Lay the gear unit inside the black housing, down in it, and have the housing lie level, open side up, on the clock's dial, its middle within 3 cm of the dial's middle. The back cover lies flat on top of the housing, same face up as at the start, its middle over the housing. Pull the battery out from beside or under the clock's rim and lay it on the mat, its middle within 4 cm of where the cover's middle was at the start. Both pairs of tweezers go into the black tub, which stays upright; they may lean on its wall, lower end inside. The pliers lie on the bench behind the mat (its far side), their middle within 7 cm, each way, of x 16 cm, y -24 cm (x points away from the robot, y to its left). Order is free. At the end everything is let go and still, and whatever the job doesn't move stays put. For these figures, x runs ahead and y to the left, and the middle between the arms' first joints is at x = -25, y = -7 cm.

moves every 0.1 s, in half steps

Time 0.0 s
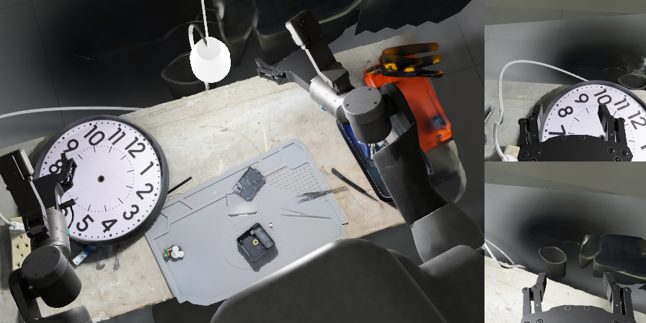C578 R517773360452559565580500559073e590732248 L415774306471560575594500535072e464732182

R509508473492502494460
R517518448482502487460
R518520435480502486460
R518516435480502486478
R515516443482502487490
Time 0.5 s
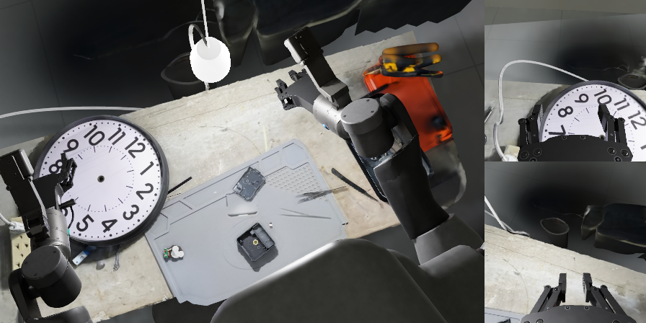C578 R522778346461574555582500558021e591731243 L415774306471560575594500535072e464732182

R516514445482502487500
R519518438480502486500e507496486
R517514444484502488500e506496487
R516516441482496487500
R516520436479492488500
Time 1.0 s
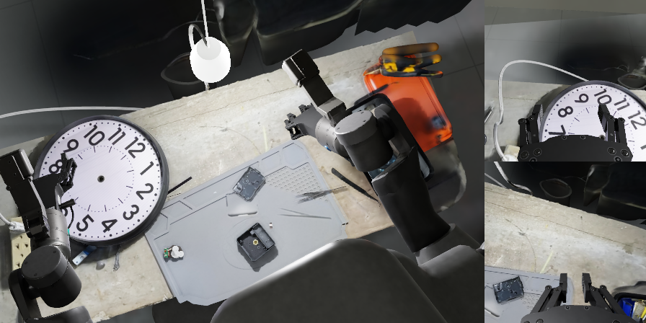C578 R527783331471586541581500558020e594730242 L415774306471560575594500535072e464732182

R514516449483492489500
R520520450483484485500e613462605
R525524441481472480500e611452619
R531530437482464478500e592446612
R529530450486464480500e565448594
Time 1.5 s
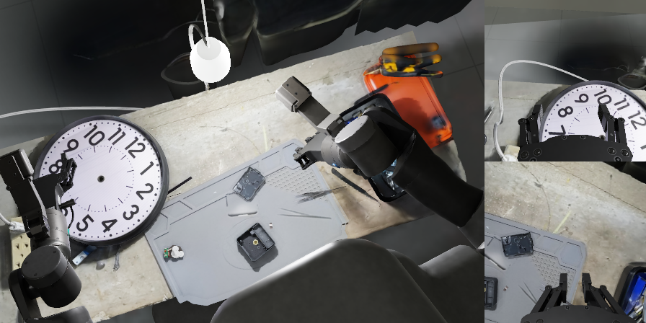C578 R531788318475594524571501571020e613722259 L415774306471560575594500535072e464732182

R520524463490466484500
R515520469493466488500
R514520471495466488500
R515520474496464489500
R513518478496464489500e510450579
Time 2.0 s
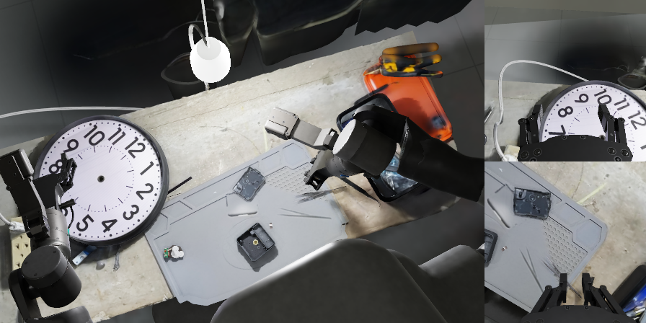C578 R535794308481598508543501590020e620711278 L415774306471560575594500535072e464732182

R512518479498464490500e502452577
R511516481498464490500
R511518481498464490500
R512516486499464493500
R511516487499466493500
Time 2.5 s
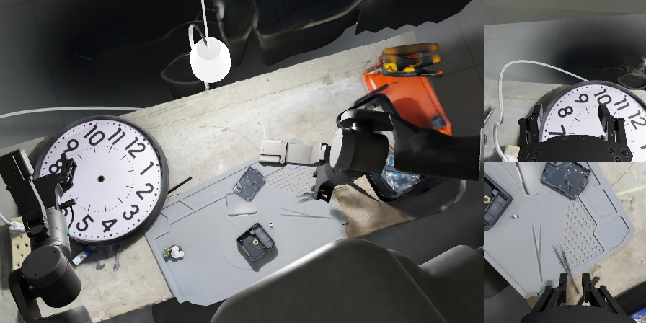C578 R537798303486599501514501599020e619703292 L415774306471560575594500535072e464732182

R507510495501480494500
R504508495502482496500e488482530
R504508491502478496500e486478533
R509508495502478496500
R505510494500478496500
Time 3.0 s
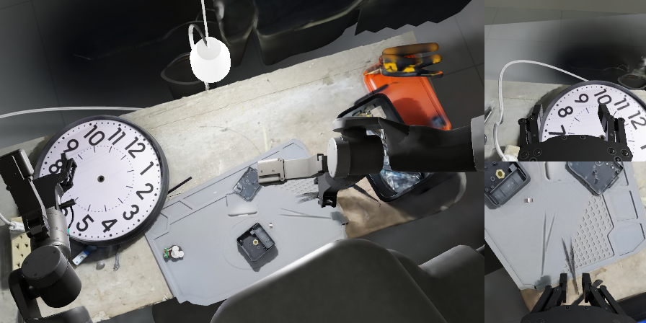C578 R539800300491600499492500600020e616699300 L415774306471560575594500535072e464732182

R507510495500476496500
R502506496501484498500
R503504499501488498500
R501506498501488498500
R498504499501492498500
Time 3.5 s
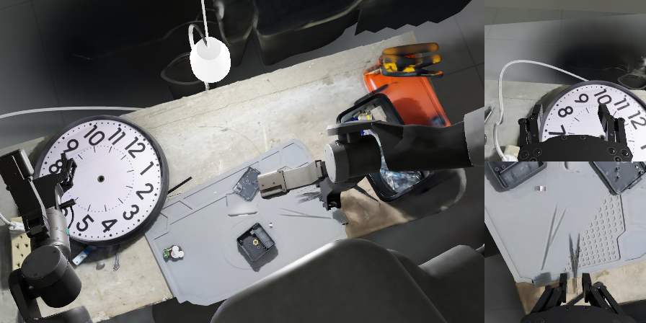C578 R540802299493600498479501598020e613697303 L415774306471560575594500535072e464732182

hold
hold
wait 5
R497506501
R497510501
R496512500
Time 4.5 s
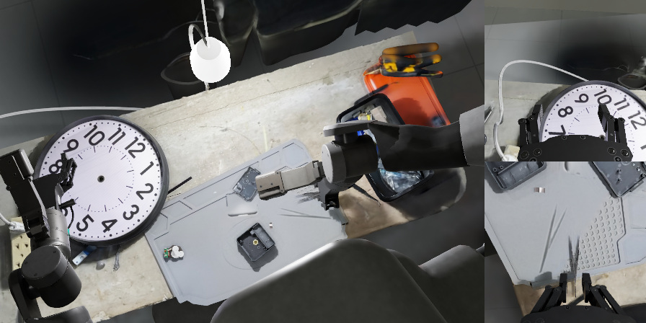C578 R539803299494600498478500598020e612698304 L415774306471560575594500535072e464732182

R496512500500498500500
R494514499
R496512500499498502500
R496512500
R498514499
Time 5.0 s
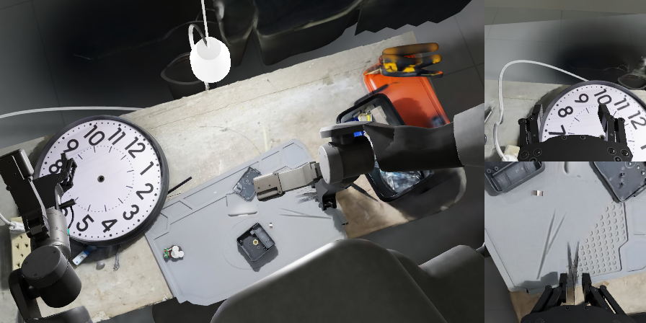C578 R538806299493600498477500597020e610699304 L415774306471560575594500535072e464732182

R498512499
R501512498e491498509
R500512500e490496511
R498508499
R498508499
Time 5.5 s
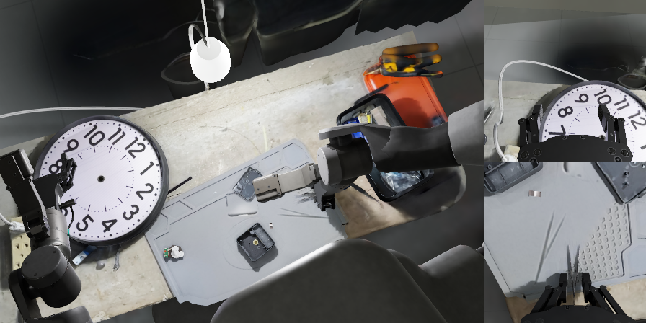C578 R538809300494600498476500597020e609699305 L415774306471560575594500535072e464732182

R499508497
R499508497
R500508496
R500508496
R502510496
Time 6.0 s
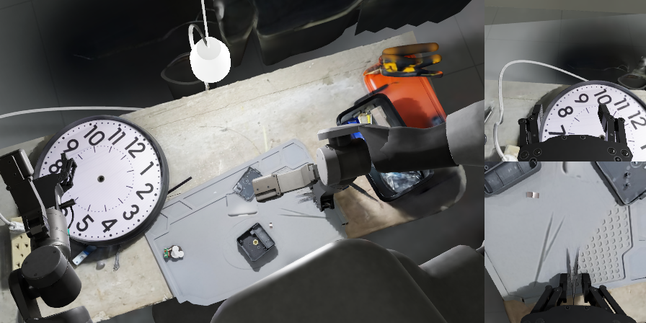C578 R538810300493600498476500597019e608700305 L415774306471560575594500535072e464732182

R500500500
hold
R500498500
hold
R502502496500500500494
R503506495500498500494
R503504495500500500492
R499502497500500500493
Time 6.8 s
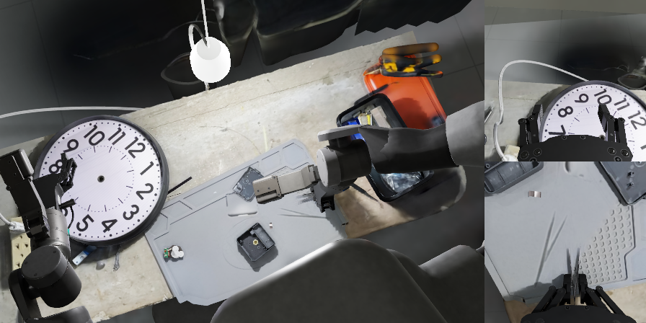C578 R538810299494600498476500597010e608700305 L415774306471560575594500535072e464732182

R501502498500500500495
R501500498500500500495
R500480500500502500495
R502458501500502500495
R510436512499512502504
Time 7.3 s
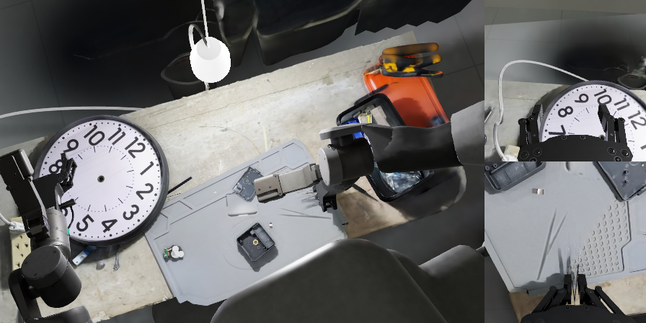C578 R539807299494600499477500597009e610698305 L415774306471560575594500535072e464732182

R521424517499522502500
R530440526502530501500
R532458525501532503500
R539474526500534500500
R540482528500534500500
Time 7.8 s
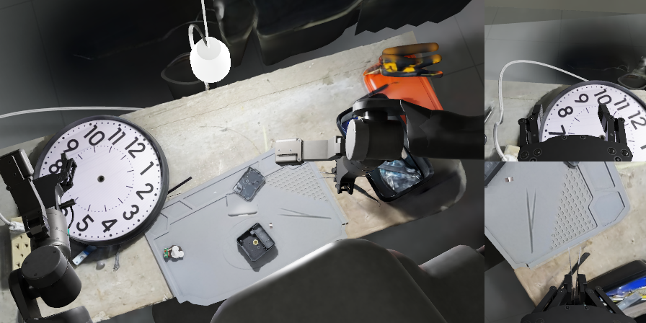C578 R548794306493600500506500600009e622690300 L415774306471560575594500535072e464732182

R540490527500534500500e527470486
R540494528500534500500e522470491
R540498531500534500500
R540500531502534501500
R542502527501534498500
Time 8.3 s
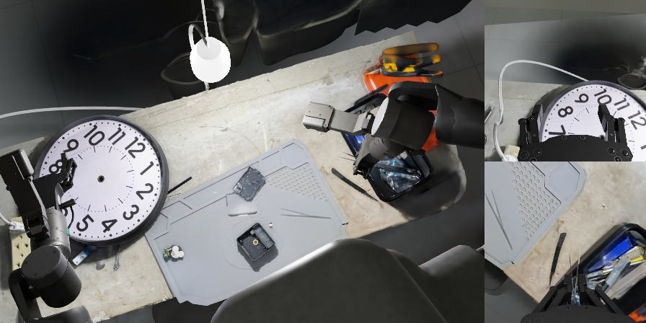C578 R558793313493600502537500593009e628684296 L415774306471560575594500535072e464732182

R542504527501534498500
R541508529500534500500
R540512527500532500500
R527508518501520498500
R519510511501514498500
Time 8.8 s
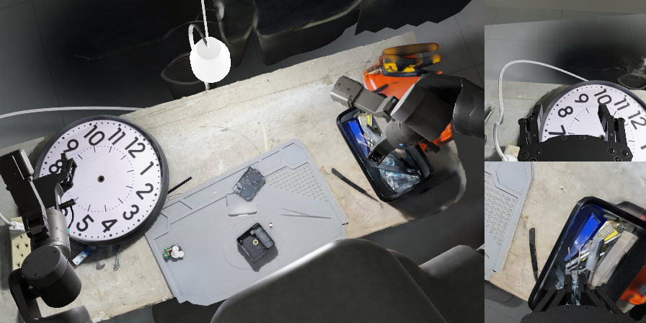C578 R566795318495600504559500581009e630681294 L415774306471560575594500535072e464732182

R514512512500514500500
R517514511500514500500
R512510508500510500500
R507510504
R503512504500504500500
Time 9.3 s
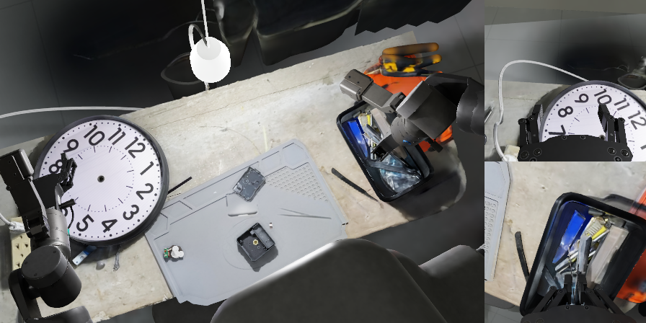C578 R569798321495600505565500576009e630682294 L415774306471560575594500535072e464732182

R502514501
R503514499499504502500
R503512499
R503506499
hold
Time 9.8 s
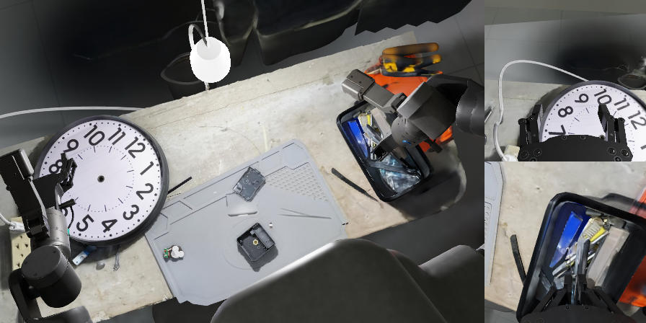C578 R569800321495600505567500574009e630683294 L415774306471560575594500535072e464732182

hold
hold
R498500499500500500520
R500498500500500500520
R493478496501498498514
R488460492
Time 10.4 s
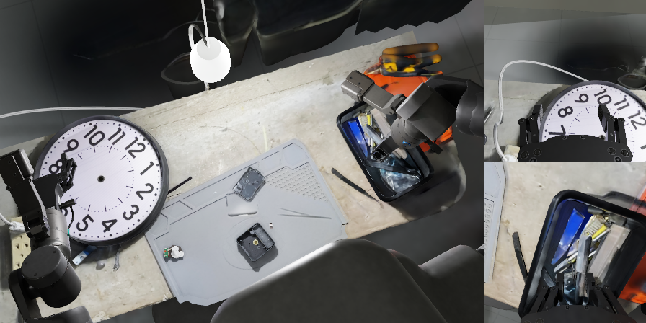C578 R569798320496600505566500575028e630683294 L415774306471560575594500535072e464732182

R465462481504496497500
R448472470506494496500
R449482468503494499500
R451494467504494497500
R450502466506494496500
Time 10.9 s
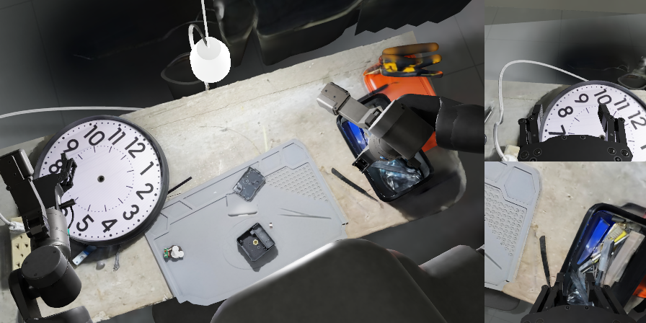C578 R559793314499599510563492577028e627687295 L415774306471560575594500535072e464732182

R447506458503492499500
R473504478
R481512484
R485520486501498498500
R485522486
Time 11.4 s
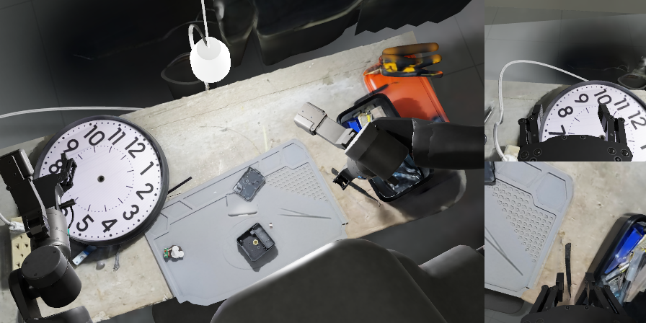C578 R552796309500599511560491579028e623694295 L415774306471560575594500535072e464732182

R489516490501498498500
R492512494
R495514496
R498514499
R500514500
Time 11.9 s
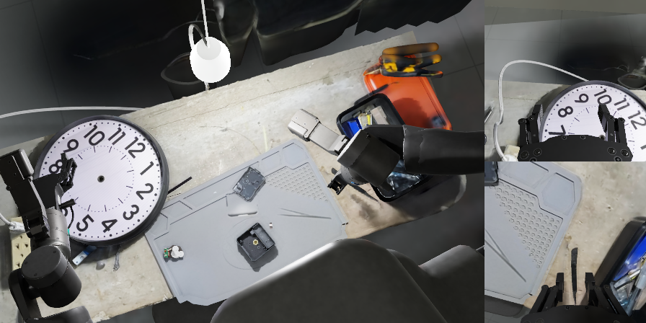C578 R550800307500599512559490580028e621698295 L415774306471560575594500535072e464732182

R498514499
R501512498
R499506497
hold
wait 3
R502506501501500498500
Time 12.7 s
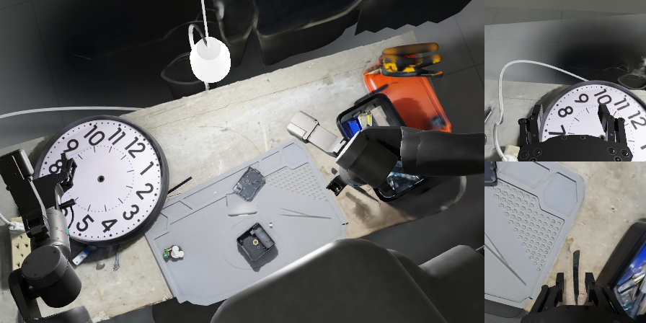C578 R549802307500599512559491580028e620699295 L415774306471560575594500535072e464732182

R502512501
R502512501
R500512500
R500512500
R500510500
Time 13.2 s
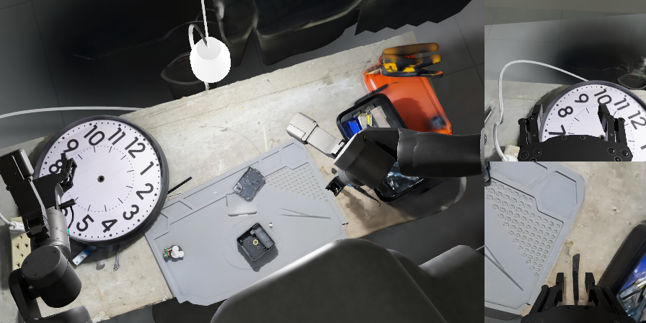C578 R550805308501599512559490580028e619700295 L415774306471560575594500535072e464732182

R500512500
R500514500500498500500
R501510498
R501510498
R500514500
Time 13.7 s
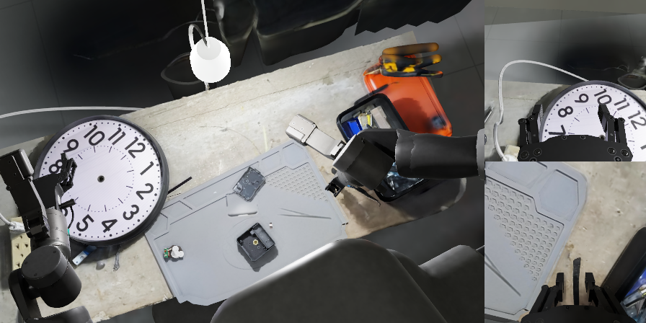C578 R550808308501599512559490580028e618701295 L415774306471560575594500535072e464732182

R501512498
R501508498
R498506499
R500508500
R500508500
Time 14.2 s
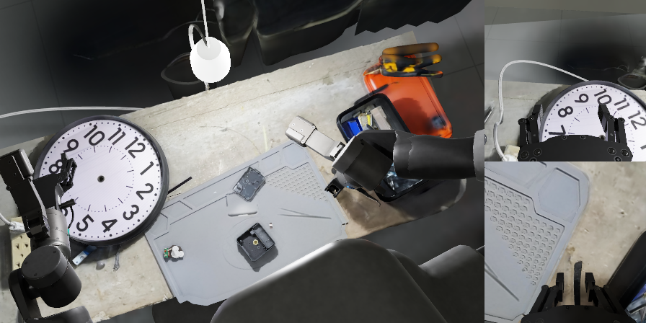C578 R550810308501599512559490580028e618702295 L415774306471560575594500535072e464732182

R501508498
R500500500
hold
R500498500
R500496500
hold
R501504498500500500494
R501510498500500500494
R501508498500500500489
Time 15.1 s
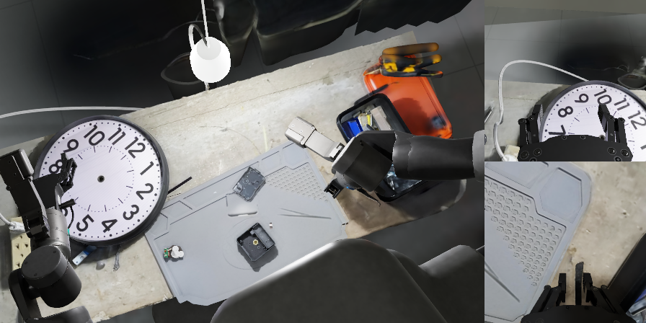C578 R549810307501599512558490581021e617703295 L415774306471560575594500535072e464732182

R502506501500500500489
R504502502500500500490
R501500498500500500493
R503478495500500500495
R506454492500500500495
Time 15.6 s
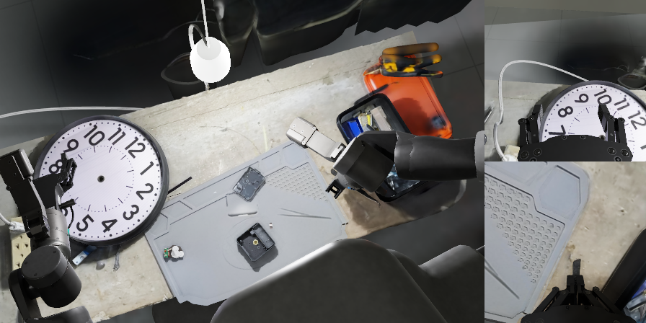C578 R550809307501599513558489580003e618702295 L415774306471560575594500535072e464732182

R516426503499506502500
R524408514499512502500
R532428538502518501500
R533456552502522501500
R534470553502524501504
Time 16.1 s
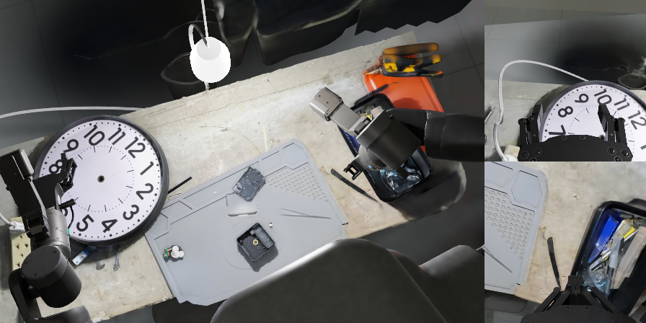C578 R558792313502599511570490571000e626690295 L415774306471560575594500535072e464732182

R534486557502524501500
R537500561502526501500
R534504557503524499500
R525512544501520498500
R517518533500514500500
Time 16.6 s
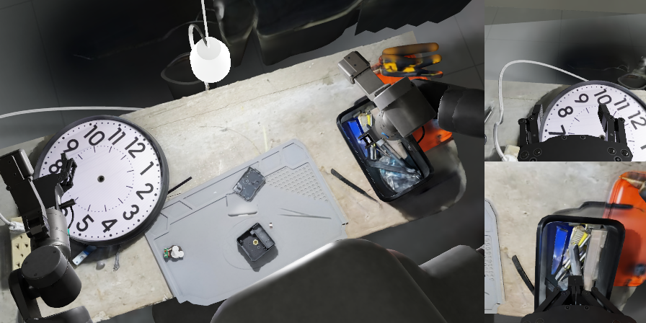C578 R566793325505599512582489557000e628686295 L415774306471560575594500535072e464732182

R512518526499512502500
R511514523502510501500
R506510519502508501500
R502510510
R501512507
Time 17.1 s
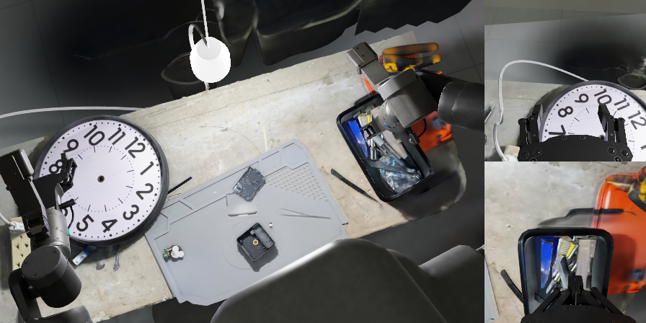C578 R568797330505599512586489551000e627688295 L415774306471560575594500535072e464732182

R500514504
R502514501
R502514501
R502510501e499514493
R500504500e499510493
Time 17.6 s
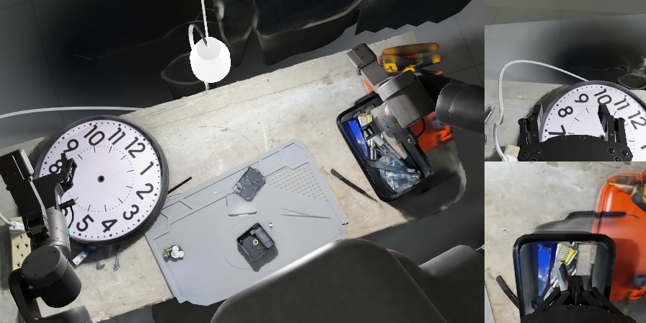C578 R568800330505599511586490550000e626690295 L415774306471560575594500535072e464732182

hold
hold
hold
R495480496498498499515
R489460486496494498515
R470458470494482499512
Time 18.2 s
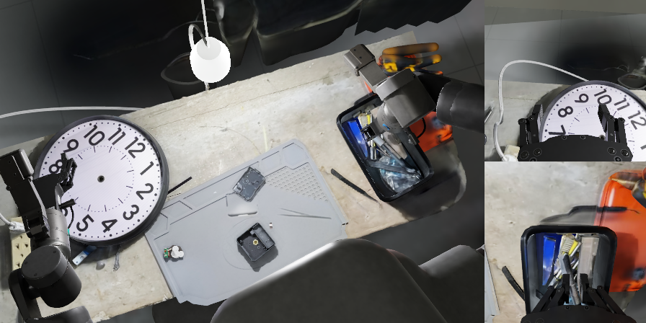C578 R567796328506599510583489554014e626690295 L415774306471560575594500535072e464732182

R458468455490474497500
R469484467494484499500
R466494465494482499500
R461498452491474496500
R463498462492482498500
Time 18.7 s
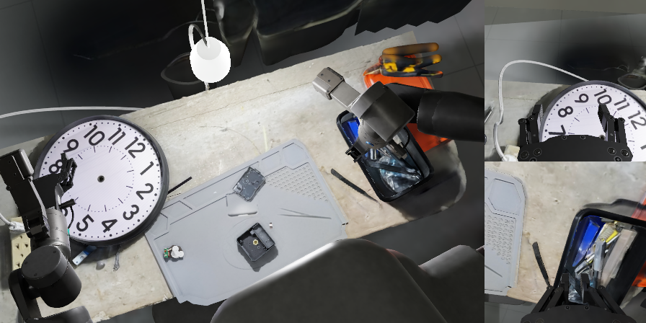C578 R559793318508600504571491570016e623693296 L415774306471560575594500535072e464732182

R468506464493482496500
R468514460494478495500
R468514462493482496500
R482520478495490497500e476506522
R487526485496492498500e477500524
